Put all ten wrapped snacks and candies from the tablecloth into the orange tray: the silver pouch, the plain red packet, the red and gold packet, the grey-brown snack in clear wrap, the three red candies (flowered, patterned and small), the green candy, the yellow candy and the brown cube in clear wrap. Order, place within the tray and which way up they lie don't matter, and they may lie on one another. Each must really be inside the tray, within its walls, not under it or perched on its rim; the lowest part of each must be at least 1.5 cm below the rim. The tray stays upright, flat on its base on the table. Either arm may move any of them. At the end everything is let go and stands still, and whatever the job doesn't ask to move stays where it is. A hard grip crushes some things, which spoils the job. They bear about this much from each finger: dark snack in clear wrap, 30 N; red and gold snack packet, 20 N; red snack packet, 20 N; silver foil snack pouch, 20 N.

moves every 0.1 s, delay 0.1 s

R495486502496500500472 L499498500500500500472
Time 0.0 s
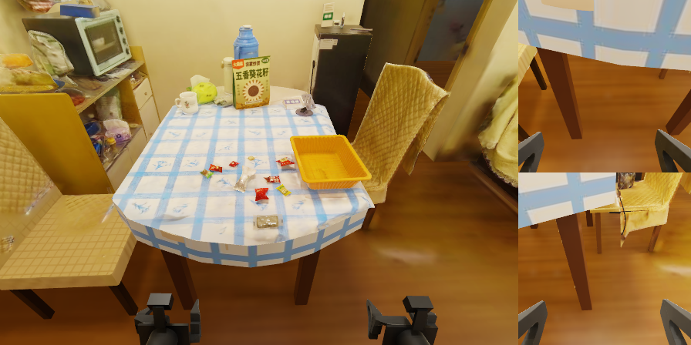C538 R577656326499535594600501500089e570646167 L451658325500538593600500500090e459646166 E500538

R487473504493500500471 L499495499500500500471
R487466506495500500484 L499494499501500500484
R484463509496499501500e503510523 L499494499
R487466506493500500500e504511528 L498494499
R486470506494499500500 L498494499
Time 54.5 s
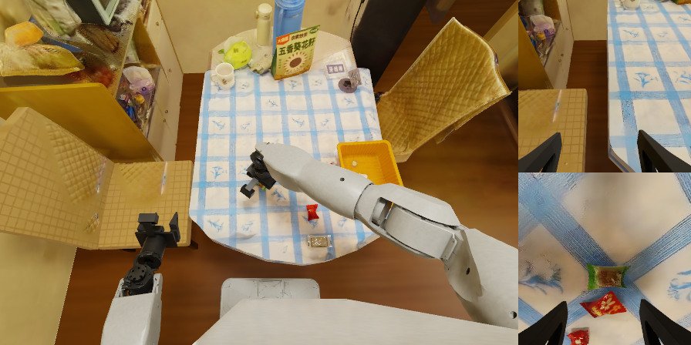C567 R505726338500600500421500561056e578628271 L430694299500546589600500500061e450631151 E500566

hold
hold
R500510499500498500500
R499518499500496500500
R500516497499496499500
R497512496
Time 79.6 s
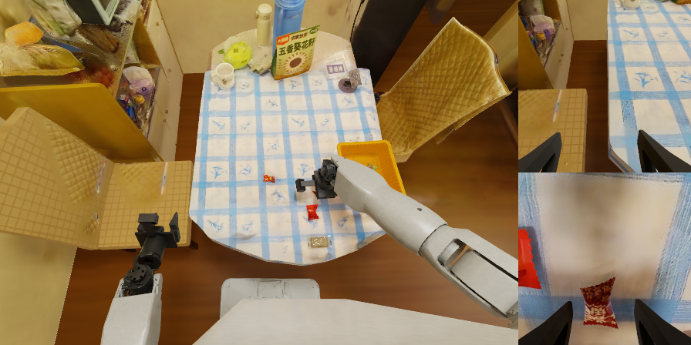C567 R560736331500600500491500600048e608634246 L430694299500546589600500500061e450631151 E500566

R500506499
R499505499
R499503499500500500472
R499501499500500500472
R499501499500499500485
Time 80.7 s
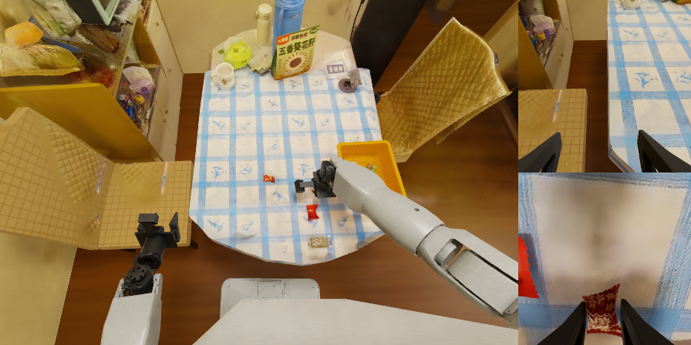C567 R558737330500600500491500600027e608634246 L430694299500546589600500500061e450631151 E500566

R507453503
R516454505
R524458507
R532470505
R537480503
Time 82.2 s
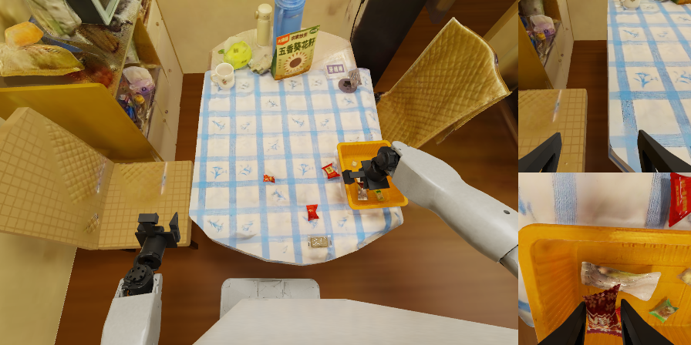C567 R597715330500600500489500599027e636620238 L430694299500546589600500500061e450631151 E500566

R539501501
R538505501
R534514500
R528520500
R516514499
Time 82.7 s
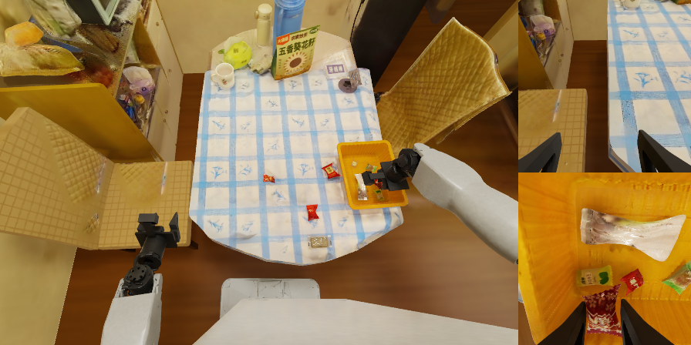C567 R614719330501600500489500599027e640617237 L430694299500546589600500500061e450631151 E500566

R506513500
R499514502
R500516502
R502512502
R501509503
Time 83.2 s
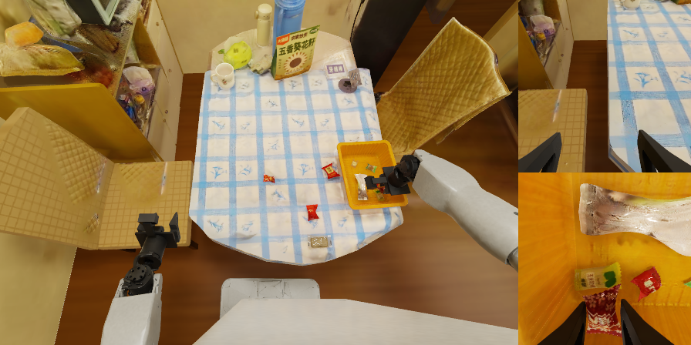C567 R618727329500600499490501600027e637619237 L430694299500546589600500500061e450631151 E500566

R501506504
R500505503
R499505502
R499505502
R499505503
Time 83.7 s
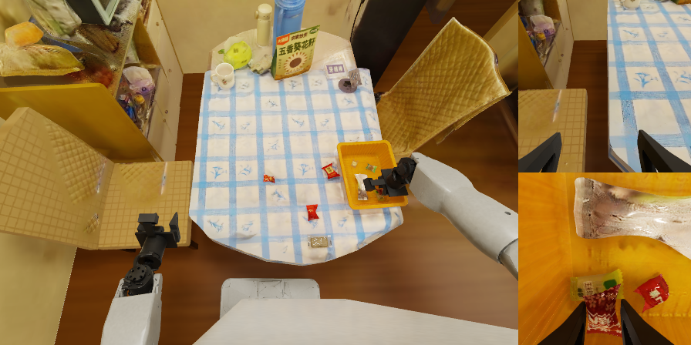C567 R619732330501600499491501600027e635621238 L430694299500546589600500500061e450631151 E500566

R499502503
R500500503501499500514
R500498503501499500511
R501498502500500500506
R501498502
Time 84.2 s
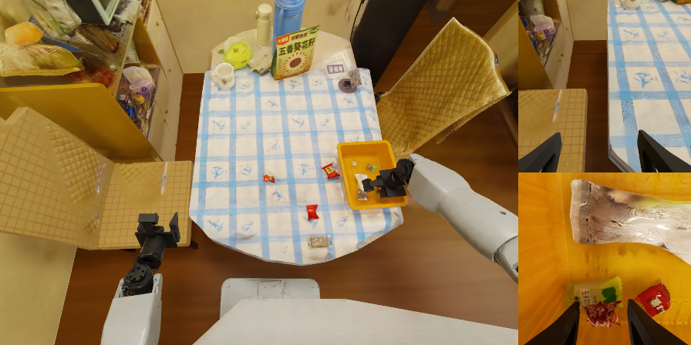C567 R618734330500600500490500599037e633622239 L430694299500546589600500500061e450631151 E500566

R500498502
R499497503
R499497503
R499497502
R500498501
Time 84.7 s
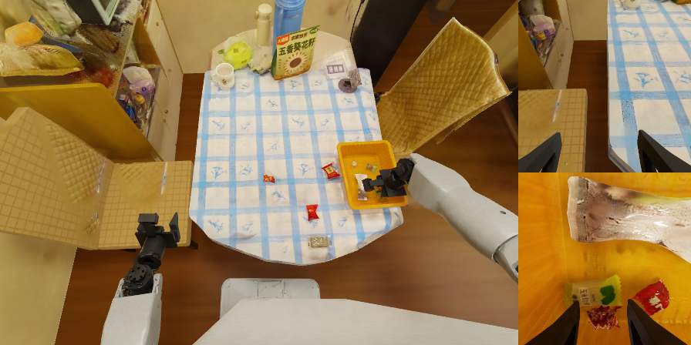C567 R619733330500600500490500600037e634621239 L430694299500546589600500500061e450631151 E500566

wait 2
R499486500
R499473500
R494461502
R495456503
R484464504501502499500
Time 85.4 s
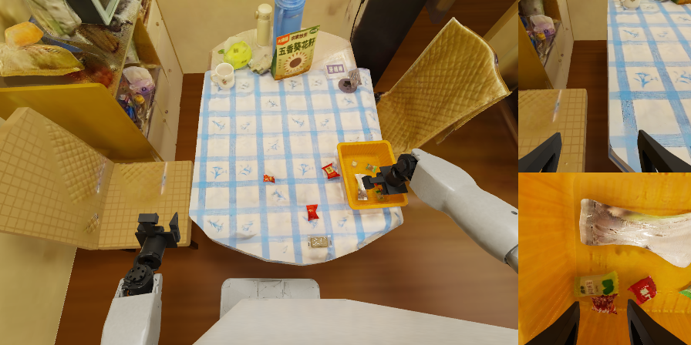C567 R615724330500600499489501599037e637619238 L430694299500546589600500500061e450631151 E500566

R475475504
R467487504500501500515
R461494503500501501515
R460498504500501501509
R460498505
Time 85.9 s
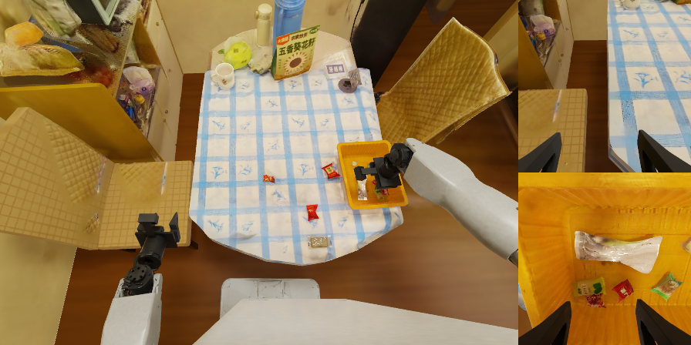C567 R603714333501600500493500600051e637618239 L430694299500546589600500500061e450631151 E500566

R462498506501501500500
R461498507
R461499505500501500500
R461499505
R461499506501502501500
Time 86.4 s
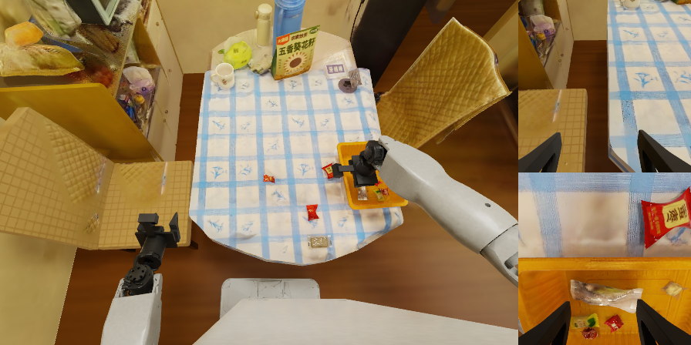C567 R585714335501600500495500600051e629623243 L430694299500546589600500500061e450631151 E500566

R462499507
R463501506500501500500
R463502505500501500500
R462502506
R463503506500502500500
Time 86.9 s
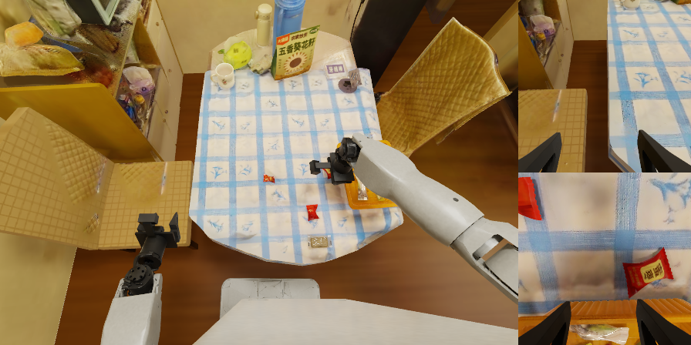C567 R565715338500600501497499600051e618628249 L430694299500546589600500500061e450631151 E500566

R463505505
R462505506500502500500
R462506505
R463506505
R463506505500502500500e466509506
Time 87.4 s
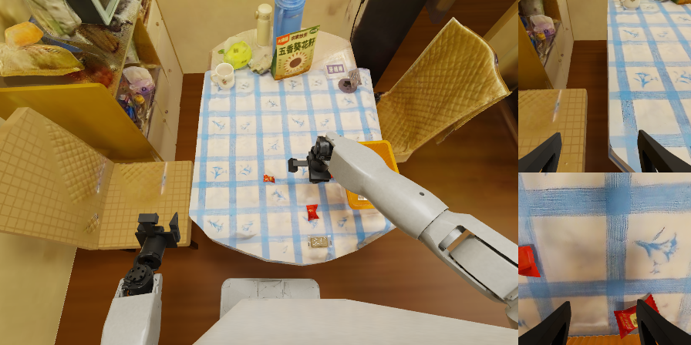C567 R550718340500600500500500600051e606632253 L430694299500546589600500500061e450631151 E500566

R464507506e465508505
R460507505
R462508504500502500500
R463507504
R463506506
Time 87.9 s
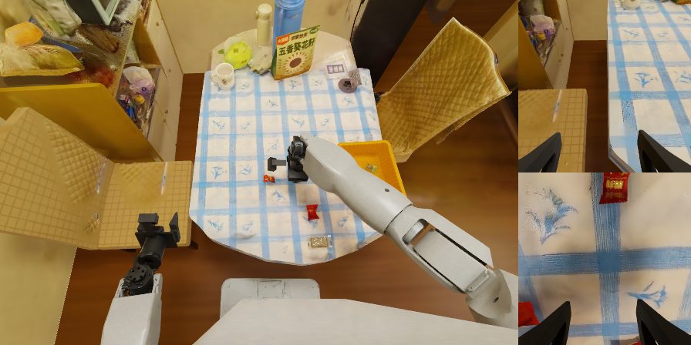C567 R533722342500600499503501600051e591635257 L430694299500546589600500500061e450631151 E500566

R477503504
R480502503501501500500
R482504503e477502500
R483505504500502499500e475501501
R482502501
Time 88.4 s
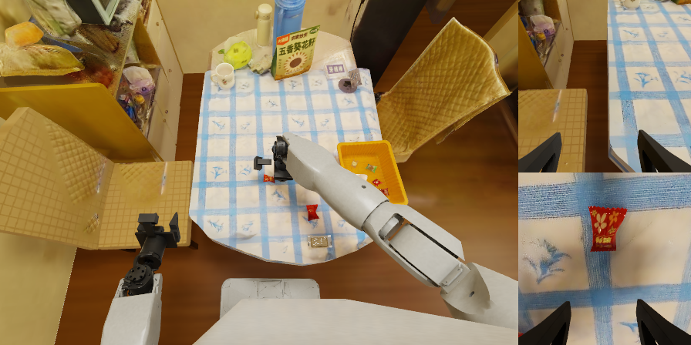C567 R522724345501600501504499600051e580635259 L430694299500546589600500500061e450631151 E500566

R485502499
R489503500
R491503501
R493502501
R492501501
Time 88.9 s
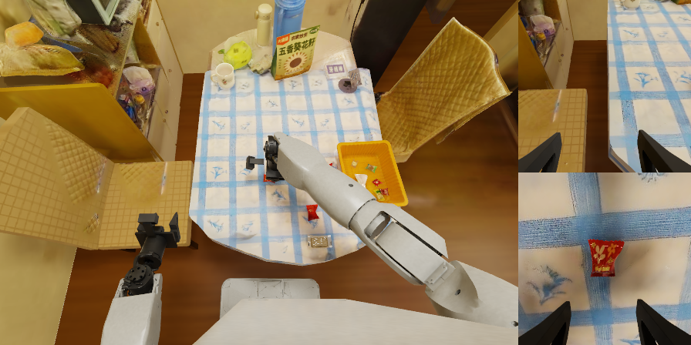C567 R515726345500600500505500600051e573635260 L430694299500546589600500500061e450631151 E500566

R491501501
R492501501500501500500e487500498
R493501501e488501497
R495500500
R499501498
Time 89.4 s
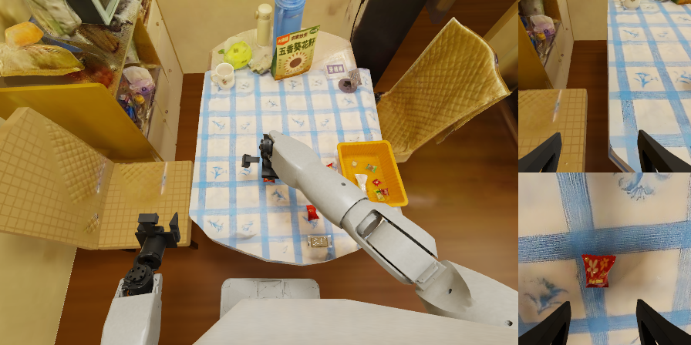C567 R512726347500600501506499600051e568635261 L430694299500546589600500500061e450631151 E500566

R502502498
R502502498
R502502498
hold
hold
hold
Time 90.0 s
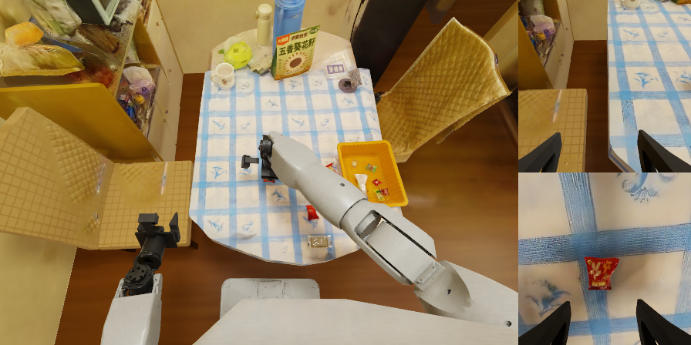C567 R512726346500600500506500600051e567635260 L430694299500546589600500500061e450631151 E500566

hold
R499509499
R498517498500501500500
R496515496
R494511496
R496509499
R497510500
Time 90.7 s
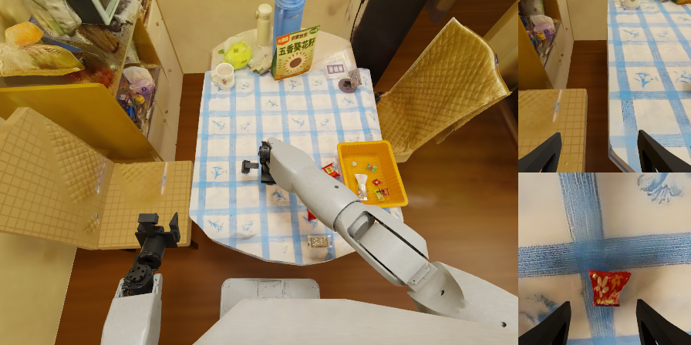C567 R512734344501600500506500600051e564636260 L430694299500546589600500500061e450631151 E500566

R497508500
R497504501500501501500
R496502502
R497503502
R497502501
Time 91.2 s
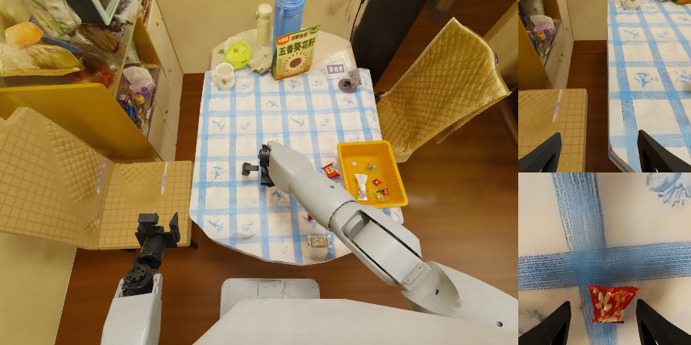C567 R512738344501600500506500600051e560635260 L430694299500546589600500500061e450631151 E500566

R497501501
R497501502
R498500502500501501472
R498500502501500501472
R498499504502500500484
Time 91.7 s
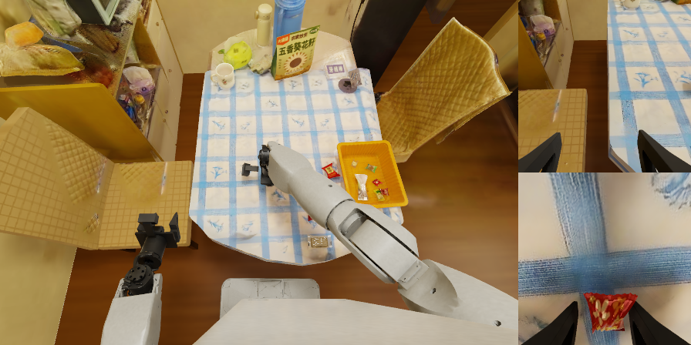C567 R511739344501600499507501600034e559635261 L430694299500546589600500500061e450631151 E500566

R498499503502500500494
R499499503502500500494
R499499503501500500494
R499499503501500500504
R499499503
R499499503
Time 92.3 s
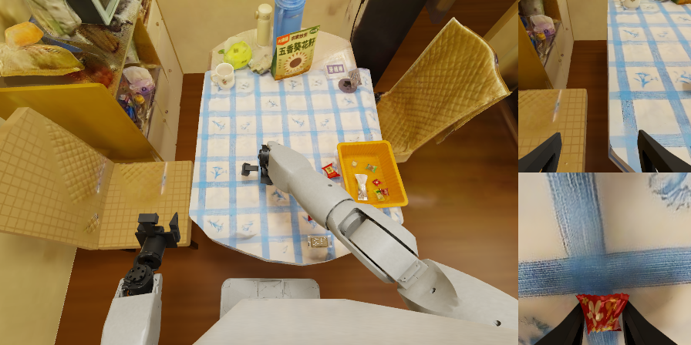C567 R511739344501600499507501600029e559635261 L430694299500546589600500500061e450631151 E500566

R498499503
R501488502502500500506
R504477501
R511468501
R523468504
R531473506
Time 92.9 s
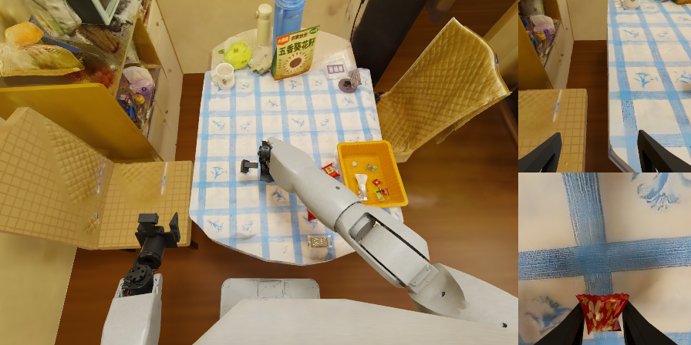C567 R512730344499600500507500600029e566636259 L430694299500546589600500500061e450631151 E500566

R535478507
R537485506
R538490506
R538492505
R538491506
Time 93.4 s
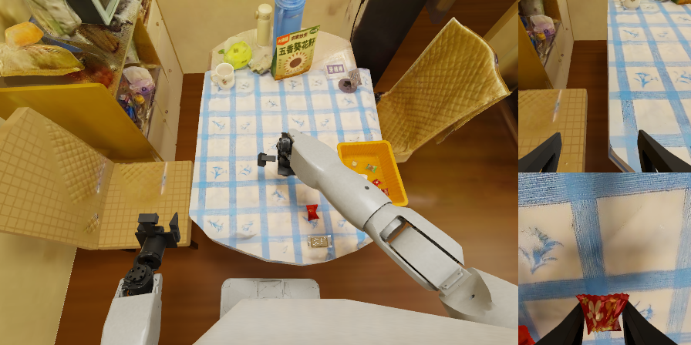C567 R528722347501600501507499600029e581636258 L430694299500546589600500500061e450631151 E500566

R537491505e522499493
R537491505e521499493
R536493504
R536493504
R536492504
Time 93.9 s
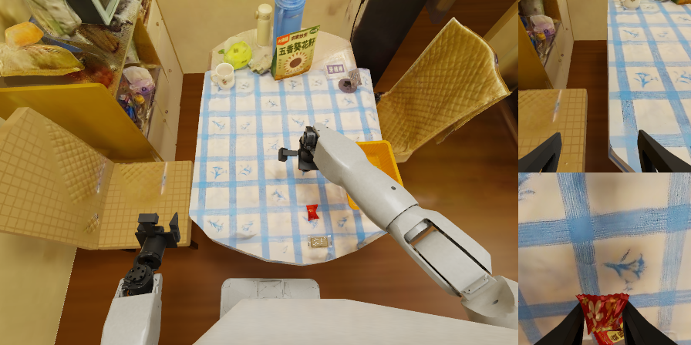C567 R547719349501600501507499600029e593635255 L430694299500546589600500500061e450631151 E500566

R538491506
R538491506
R538493505
R537494505
R537495505
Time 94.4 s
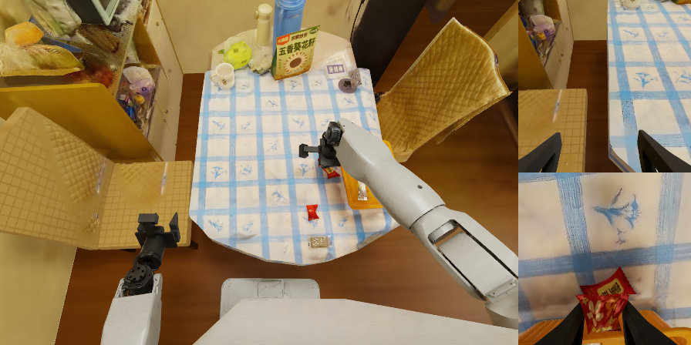C567 R563716352501600501507499600029e602633254 L430694299500546589600500500061e450631151 E500566

R537496505500501501500
R538496505
R539498505
R539500505
R538502505
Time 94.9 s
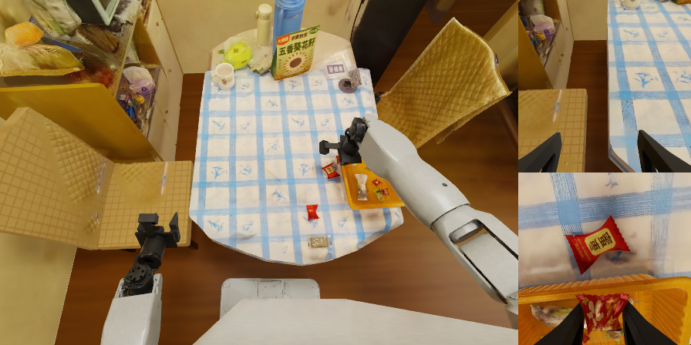C567 R580715354500600501507499600029e610630254 L430694299500546589600500500061e450631151 E500566

R537504506
R533512506
R529517506
R516512503
R507512502
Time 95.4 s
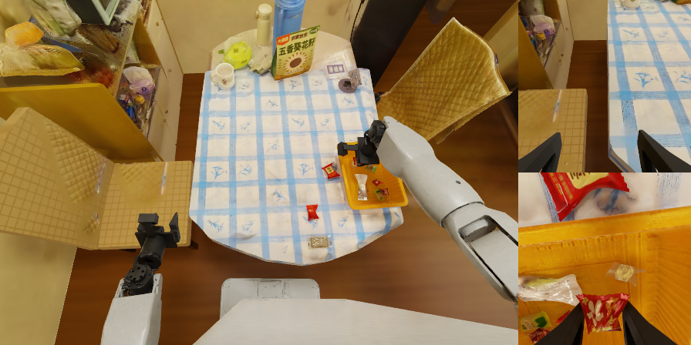C567 R598721355501600500507500600029e612628255 L430694299500546589600500500061e450631151 E500566

R500514504
R499516503
R500513501
R499509502
R498507503
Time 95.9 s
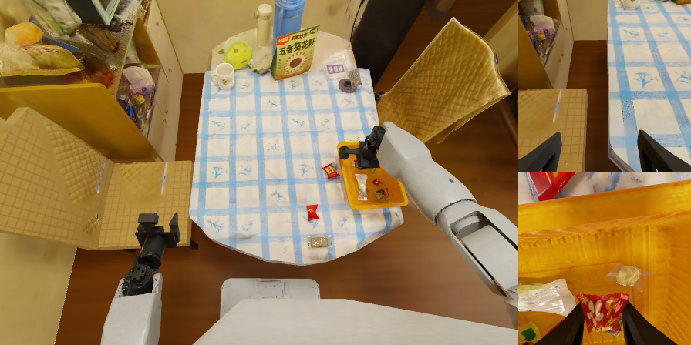C567 R600728355501600500508500600029e609629257 L430694299500546589600500500061e450631151 E500566

R497505503
R496505502
R497506502
R497506502
R497504502
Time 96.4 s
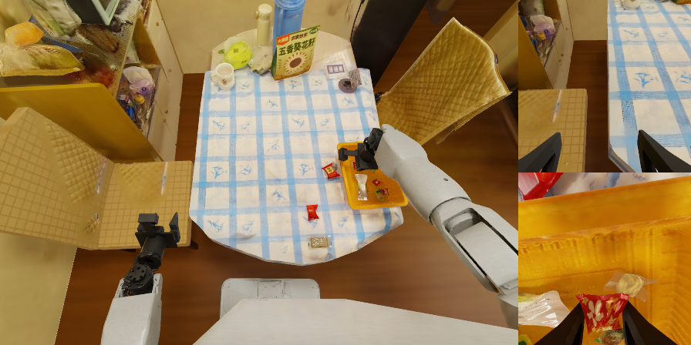C567 R600732356500600500508500600029e606629258 L430694299500546589600500500061e450631151 E500566

R497501502501499501514
R498499502501499500511
R498499502501500500506
R499499501
R499498501
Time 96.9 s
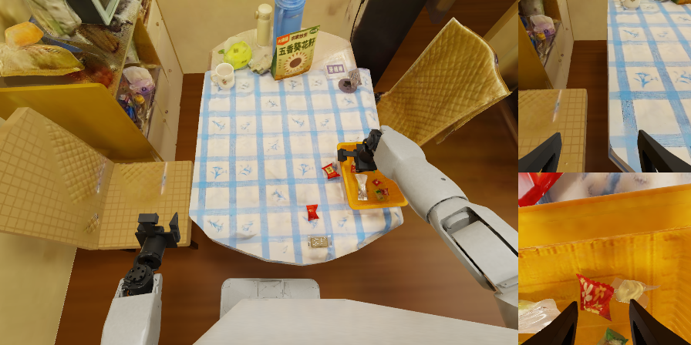C567 R600733356500600501507499600040e606629258 L430694299500546589600500500061e450631151 E500566

R499498502
R499498501
R499498501
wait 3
R500486500
R499473500
R497462494
R500460487
R495469477
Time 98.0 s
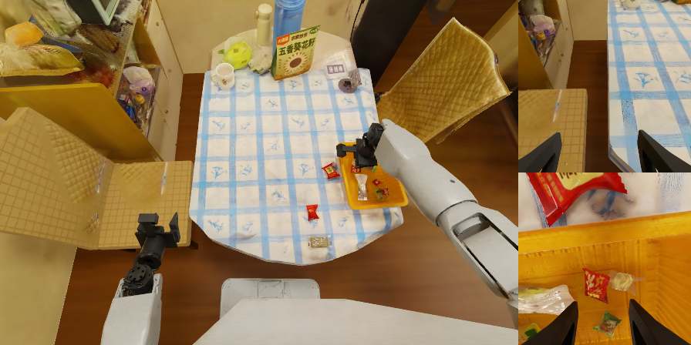C567 R596722356500600502507498600040e611629255 L430694299500546589600500500061e450631151 E500566

R490481471
R486492466499499500535
R483498464498498500535
R482501464498499500522
R482501465
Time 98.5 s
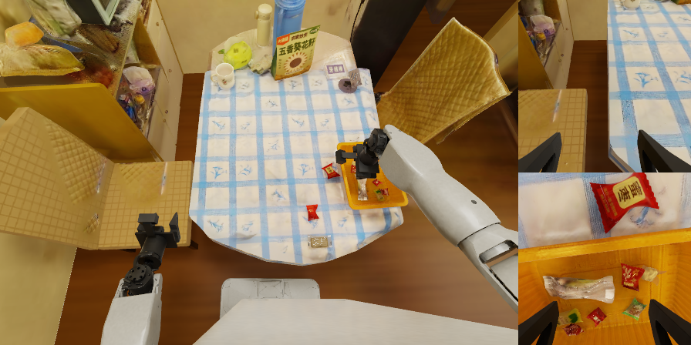C567 R590714343500600502506498600072e621629242 L430694299500546589600500500061e450631151 E500566

R484501465
R485501465499499500500
R484501465
R483501465
R483501465499498499500
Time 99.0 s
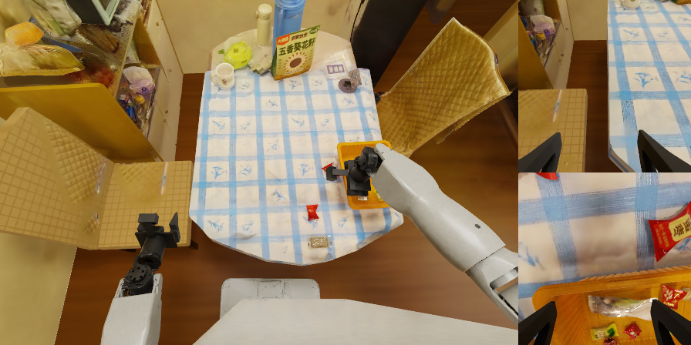C567 R580714328499600502506498600074e624631232 L430694299500546589600500500061e450631151 E500566

R483502465
R484502466
R484503466
R484505466
R483507465
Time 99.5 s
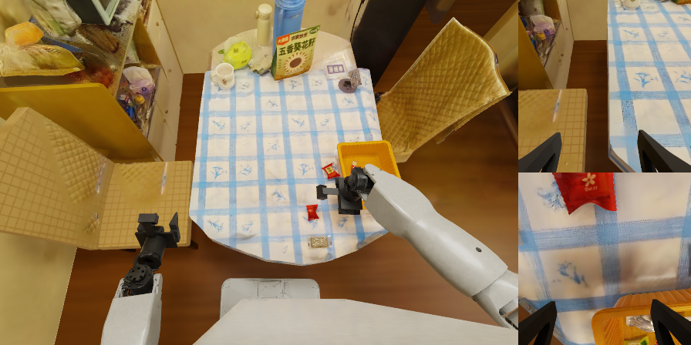C567 R571715312500600501505499600074e625632222 L430694299500546589600500500061e450631151 E500566

R483508466499499500500
R482509467
R482511468e489508475
R483512469500499500500e486509474
R485510476
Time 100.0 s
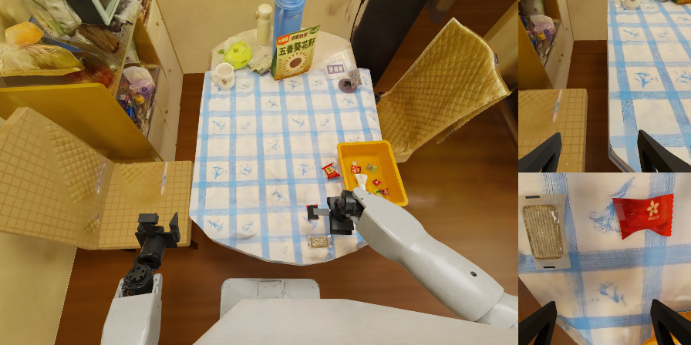C567 R564719298501600501504499600074e624633213 L430694299500546589600500500061e450631151 E500566

R487508480
R490507484
R490506485
R492504488e488505486
R493504489499499500500e487506485
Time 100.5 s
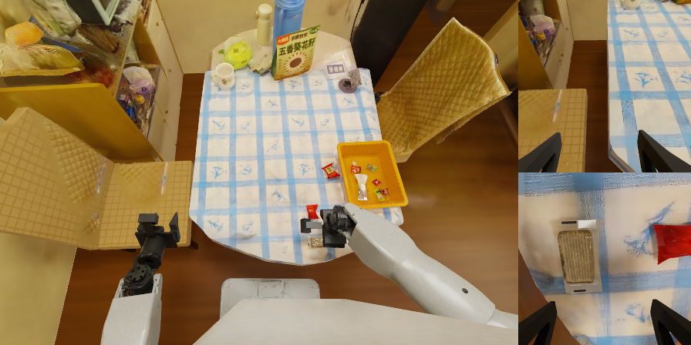C567 R559723289501600501503499600074e621636206 L430694299500546589600500500061e450631151 E500566

R491505487
R491504489
R494503492
R495502493
R495503492e489503487
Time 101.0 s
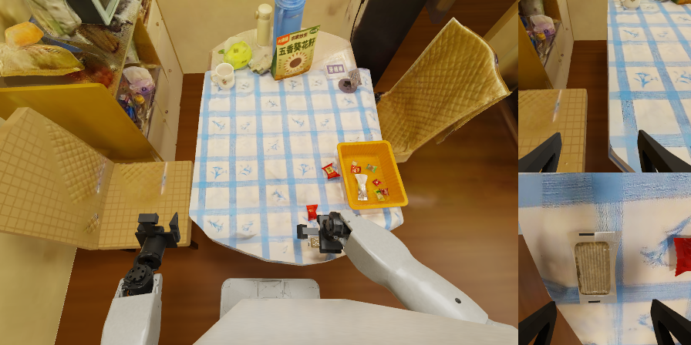C567 R557725285501600500503500600074e617637202 L430694299500546589600500500061e450631151 E500566

R495503491e487504486
R492503490
R496501494
hold
hold
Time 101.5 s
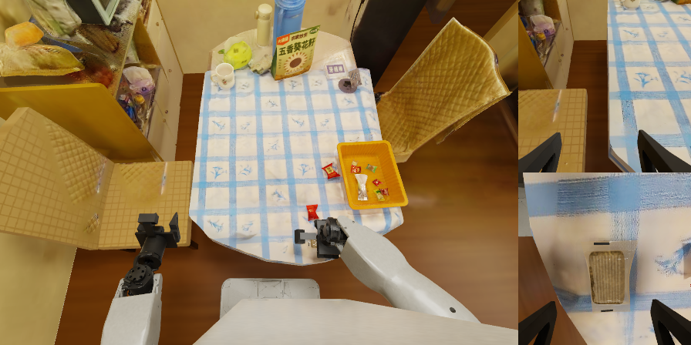C567 R555726282501600500503500600074e614639198 L430694299500546589600500500061e450631151 E500566

hold
R498509501500498500500
R497517501500496500500
R498516502
R499513500
R499512501500499500500
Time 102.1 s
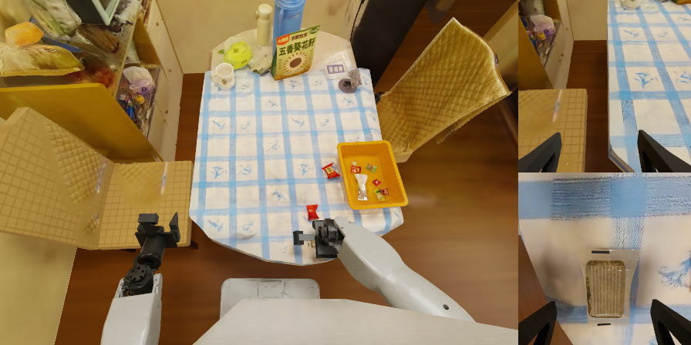C567 R554731283501600500499500600074e612640199 L430694299500546589600500500061e450631151 E500566

R499512500
R499510500e491503498
R499507499499499500500e492502497
R498506499
R500507499
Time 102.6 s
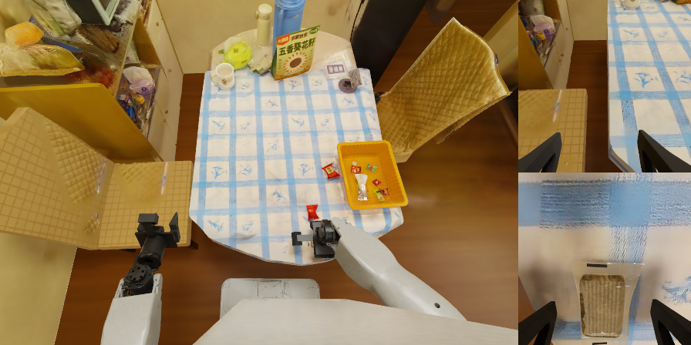C567 R553735283500600500497500600074e609641199 L430694299500546589600500500061e450631151 E500566

R501505499
R500504500
R500504500
R500504500500500500495
R500502500500500500495
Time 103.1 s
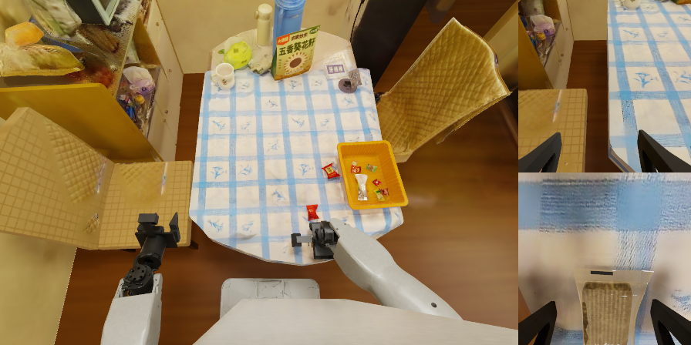C567 R554738282501600499497501600073e608641199 L430694299500546589600500500061e450631151 E500566

R500501500500500500495
R500501500500500500495
R500501500500501500495
R500500500500500500495
R500499500500500500495
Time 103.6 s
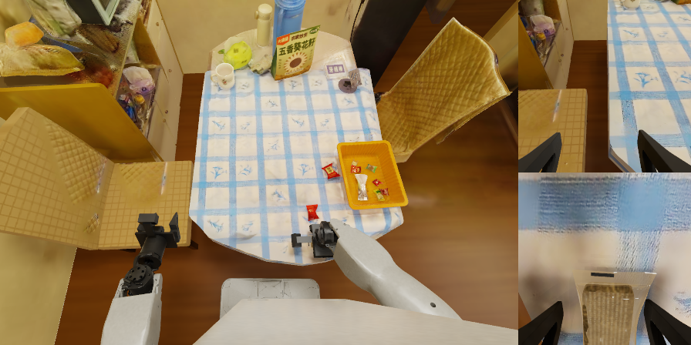C567 R554739282501600500497501600063e608641199 L430694299500546589600500500061e450631151 E500566

R500499500500500500495
R500499500500500500495
R500499500500500500495
R500499500500500500495
R500499500500500500495
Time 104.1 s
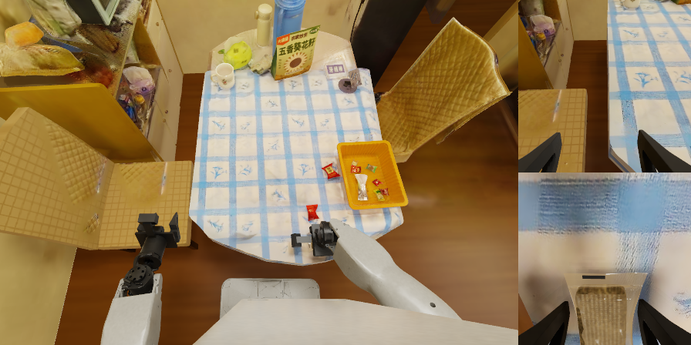C567 R554739282501600500497501600053e608641199 L430694299500546589600500500061e450631151 E500566

R500499500500500500495
hold
hold
R501488501500500500495
R502477502500500500508
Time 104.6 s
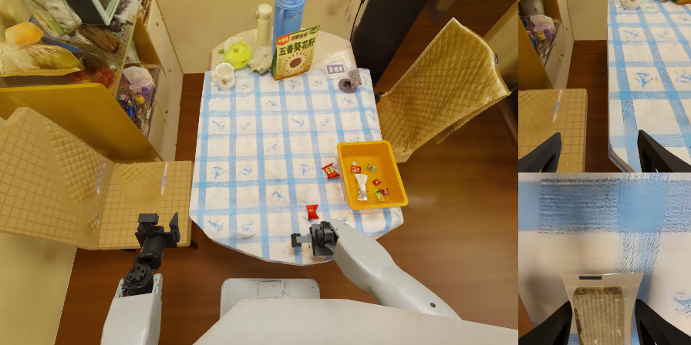C567 R553738282501600499497501600049e608641199 L430694299500546589600500500061e450631151 E500566

R505466508
R512462512
R517465519501499499500
R519470524
R521477528502498500500
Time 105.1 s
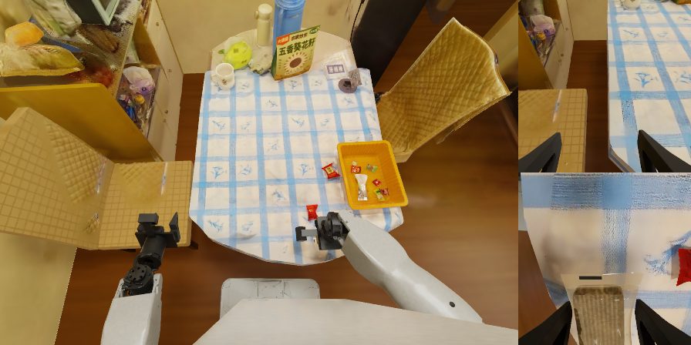C567 R557724286500600499496501600049e614639201 L430694299500546589600500500061e450631151 E500566

R522481528
R523485527500498500500
R523487528
R523490530500498500500
R525492530
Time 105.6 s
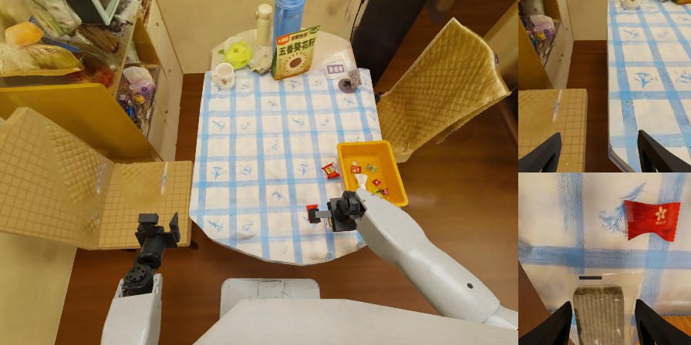C567 R566716300500600500493500600049e620636209 L430694299500546589600500500061e450631151 E500566

R525495530500499499500
R525496530500499499500
R524498530500498500500
R525498530
R526498531
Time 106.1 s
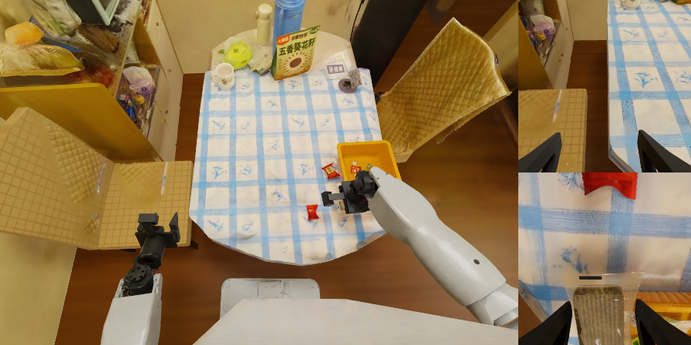C567 R578715313500600500490500599049e622635218 L430694299500546589600500500061e450631151 E500566

R525498531500499500500
R524497531501498500500
R524497531
R525497531500499499500
R525498531
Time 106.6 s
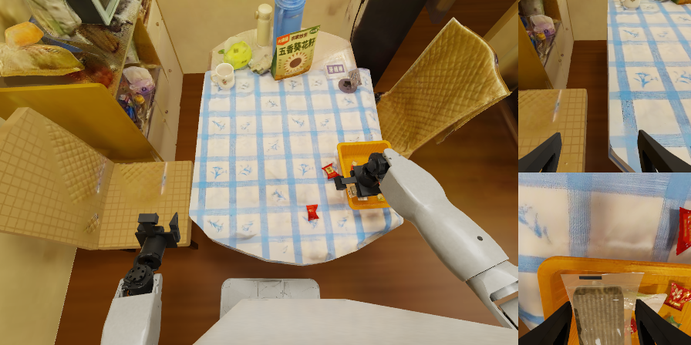C567 R589715327500600500487500599049e622633228 L430694299500546589600500500061e450631151 E500566

R523497532500499500500
R522497531500498501500
R521497530
R521497531501499500500
R521499531
